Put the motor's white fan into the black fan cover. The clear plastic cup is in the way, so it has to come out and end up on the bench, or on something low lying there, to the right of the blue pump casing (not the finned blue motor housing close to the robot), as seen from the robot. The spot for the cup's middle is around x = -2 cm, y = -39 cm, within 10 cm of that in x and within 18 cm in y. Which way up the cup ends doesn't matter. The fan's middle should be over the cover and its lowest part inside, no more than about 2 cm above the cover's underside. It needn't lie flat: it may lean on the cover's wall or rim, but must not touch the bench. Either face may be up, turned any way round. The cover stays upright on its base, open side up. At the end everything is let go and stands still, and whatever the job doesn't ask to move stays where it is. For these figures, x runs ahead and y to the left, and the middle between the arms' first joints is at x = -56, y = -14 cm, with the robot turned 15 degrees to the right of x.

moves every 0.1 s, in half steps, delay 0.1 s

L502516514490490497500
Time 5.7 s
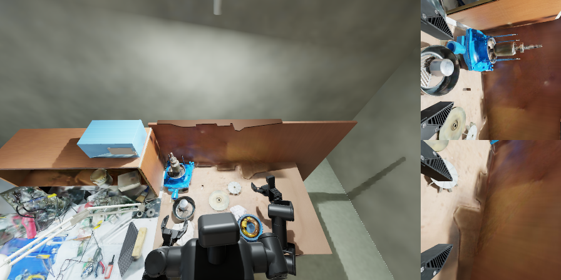C549 R586775394479556580596499527108e588768272 L447777339514527595599501485109e435726200

L504534531479480493500
L511526540479478491494e488562531
L513520542481476491494e481572540
L517522541481480491491
L515520540483480490494
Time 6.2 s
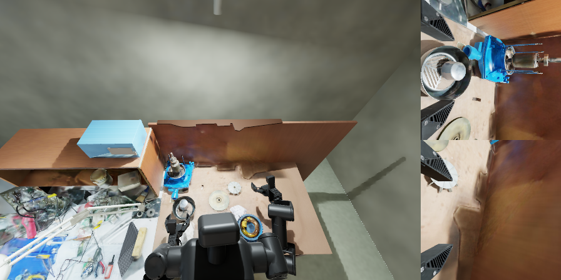C549 R586775394479556580596499527108e588768272 L447787345498546589600494505104e436738206

L509518539483480490493e528590566
L511518540481480490500e524588578
L507516541483486494494
L507514541483488494500
L499518536480490495494
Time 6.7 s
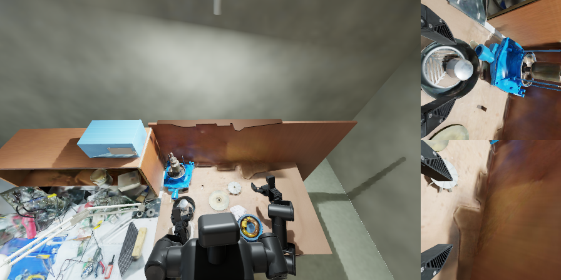C549 R586775394479556580596499527108e588768272 L450795352489564576597490523095e445759224

L497516538482494498495
L491516535482498500494
L494518533480502499495
L489508523490500501500
L489506523490504501495
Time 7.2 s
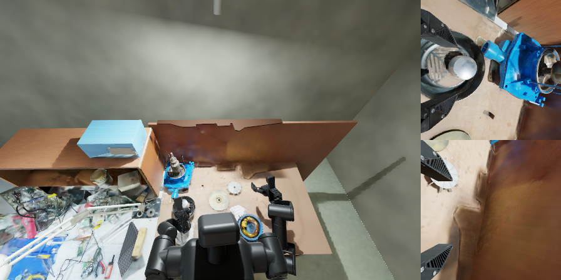C549 R586775394479556580596499527108e588768272 L450801358489577563596492527088e446772248

L496514516484508502500e485516571
L491508523488504502500e478512562
L494508515488508500500
L496510514486512502500
L492508517486512502500
